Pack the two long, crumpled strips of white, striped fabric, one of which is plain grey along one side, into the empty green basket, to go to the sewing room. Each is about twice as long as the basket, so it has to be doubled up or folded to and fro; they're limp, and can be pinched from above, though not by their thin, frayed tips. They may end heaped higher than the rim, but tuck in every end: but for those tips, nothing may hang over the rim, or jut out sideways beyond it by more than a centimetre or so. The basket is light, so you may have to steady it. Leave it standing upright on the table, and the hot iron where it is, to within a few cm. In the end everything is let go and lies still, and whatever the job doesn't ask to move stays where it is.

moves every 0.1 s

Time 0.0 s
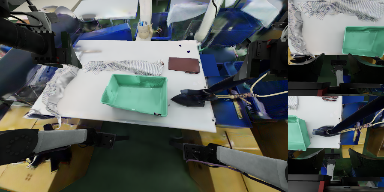C565 R589570299506590544600498491087 L419566318507585552600498491087

L503506507500495499500
L506512514501490498500
L509520525501483496500
L511523533503478496500
L510524540505474495500
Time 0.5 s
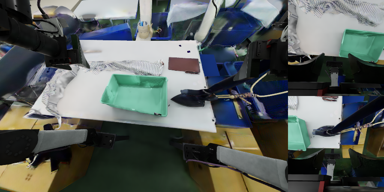C565 R589570299506590544600498491087 L423573322504586550600494504087

L509525543505471495500
L505516534505477497500
L506515534506477497500
L506517535506475497500
L505514528505480498500
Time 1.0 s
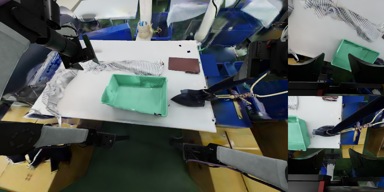C565 R589570299506590544600498491087 L426582334494586552595488530087

L506519531504479497500
L507521533504476497500
L505515527504481498500
L507519529504479498500
L507521531504476497500
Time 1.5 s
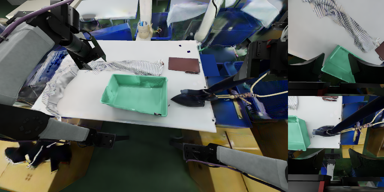C565 R589570299506590544600498491087 L430590343487585550585484550087

L505516526504481498500
L506519529503479498500
L507518532505476498500
L506511528505481499500
L508511532506479498500
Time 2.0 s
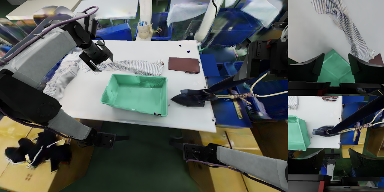C565 R589570299506590544600498491087 L433601351479587544571483568087

L507510535507477497500
L505504530507481498500
L507511530506479498500
L508514531505477498500
L507509527505481499500
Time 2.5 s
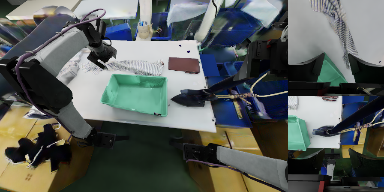C565 R589570299506590544600498491087 L437607363473587542553476582087

L507515525503480499500
L506518524502477499500
L504512520502481500500
L504517516500481500500
L503517511499481500500
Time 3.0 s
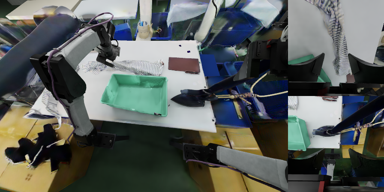C565 R589570299506590544600498491087 L440614373469587540532470590087

L503515514499481500500
L501512507498486502500
L500512501497488502500
L499511499497489503500
L499509502497490503500
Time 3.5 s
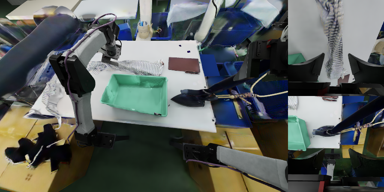C565 R589570299506590544600498491087 L442617379467587537517467593087

L499511501497491503500
L499512498496492503500
L498511496496493504500
L499509498496493504500
L499509498496493504500
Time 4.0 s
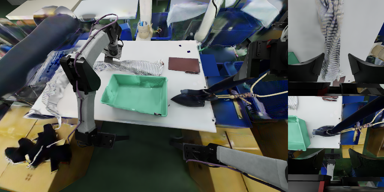C565 R589570299506590544600498491087 L444620383466587535509466594087

L498509495496494504500
L496509490495496505500
L495507488495497505500
L495506489495498505500
L496506489495499505500
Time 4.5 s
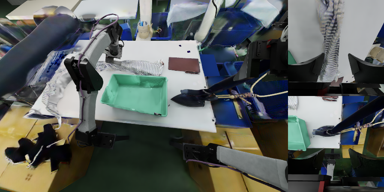C565 R589570299506590544600498491087 L444621384465588533505466594087

L496506489495499505500
L497506492496499505500
L497505494497500504500
L498504497498500502500
L498501500
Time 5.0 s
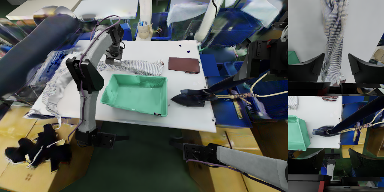C565 R589570299506590544600498491087 L443622381461587530506470595087

hold
hold
L500499502
L500498502
L500498501
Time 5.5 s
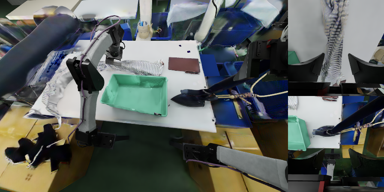C565 R589570299506590544600498491087 L443622381461587530506470595087

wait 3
L500509503499501497500
L500518505498501494500
L501528508498503491500
L502536509497504489500
L502536511497504488500
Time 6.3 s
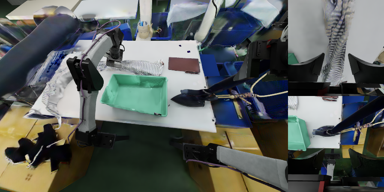C565 R589570299506590544600498491087 L442629381465590526505474596087

L504521513500504489500
L507518512501504490500
L508516510501504491500
L507517509500504491500
L505518507499504492500
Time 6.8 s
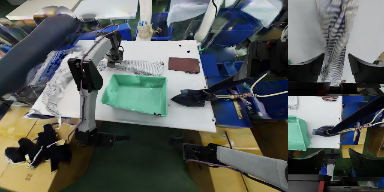C565 R589570299506590544600498491087 L443634384472592526505474596087

L503519507499504492500
L503517507500503493500
L504515507500503493500
L505515506500503493500
L505513505500503494460
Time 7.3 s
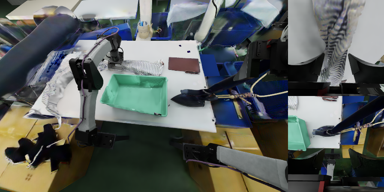C565 R589570299506590544600498491087 L443637385476594526505475597080

L504510505500503494460
L503508504500502495460
L502508504501502496460
L502507504501502496460
L502507504501502496462
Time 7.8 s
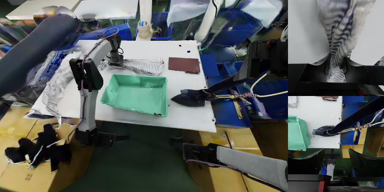C565 R589570299506590544600498491087 L443638385477594525506475597039

L502506504501502496462
L502506504501501496462
L502506504501501496490
L502506503501501497490
L502506504501501497490
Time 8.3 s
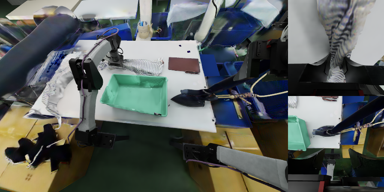C565 R589570299506590544600498491087 L443638385478594526507475597039

L502506504501501497490
L502506503
L502506504
L502506504
L502506504
L502506504
L502506504
L502506503
L502506503
L502506503
L497491502502499499490
L493477501504499501490
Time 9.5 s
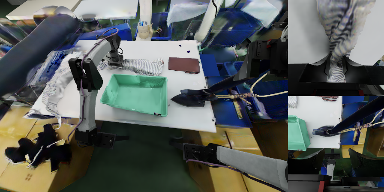C565 R589570299506590544600498491087 L443638385479594526507475597039

L485456499507498504490
L476436496510497507490
L466417495513496510490
L471423497513497509490
L467421495513497511490
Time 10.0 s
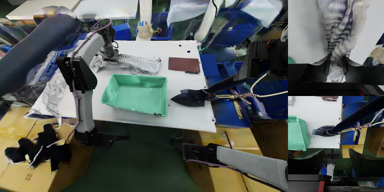C565 R589570299506590544600498491087 L437623385474590534506466594038

L462427488510497512490
L456427484509497514490
L464440485507497512490
L462434484509497513490
L461430482509498513490
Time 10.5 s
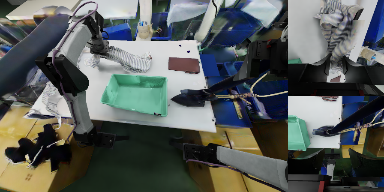C565 R589570299506590544600498491087 L426605383464583541507458591038

L459422477509500515490
L466433480508500512490
L466427477509502513490
L469423472508506513490
L476436476507506511490
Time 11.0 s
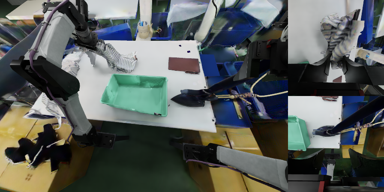C565 R589570299506590544600498491087 L415588379457576548516454587038

L474430471507508512490
L473426467507511513490
L471420463506514515490
L478433469506511511490
L486431469507514512490
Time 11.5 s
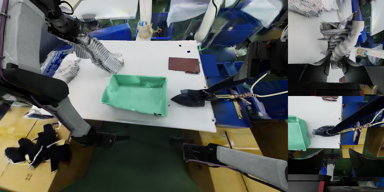C565 R589570299506590544600498491087 L404569371453569556532454583038

L493431467507518512490
L500431466507522514490
L504429466509524515490
L511433467510525516490
L515440471510526516490
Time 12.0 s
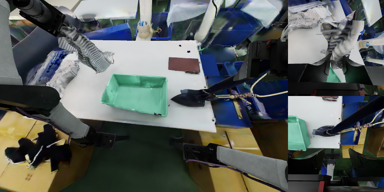C565 R589570299506590544600498491087 L404553360459561567558460571038

L517447476510526516490
L518449482510527516490
L519449484511527515490
L520447483512527515490
L521443480513527515490
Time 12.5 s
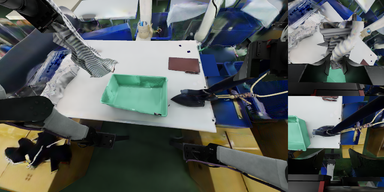C565 R589570299506590544600498491087 L408546354471557577582472551038

L522438478515528515490
L526438476516528514490
L530443472515529513490
L537451471514530510490
L542457472514530507490
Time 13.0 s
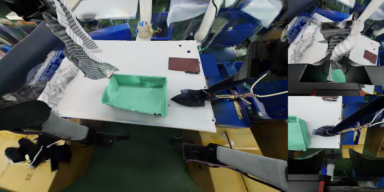C565 R589570299506590544600498491087 L415535350490548587596482522038

L548462473514531505490
L553467474513532504490
L554469477514533503490
L554468480515532502490
L554468480515532501490
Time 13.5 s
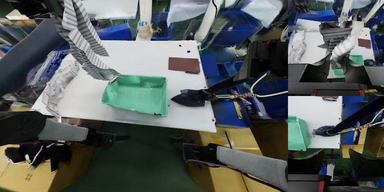C565 R589570299506590544600498491087 L431533343518546587598484488038

L555466479516532500490
L554465478517533500490
L553464477517532500490
L553464475517532500490
L554464473517533499490
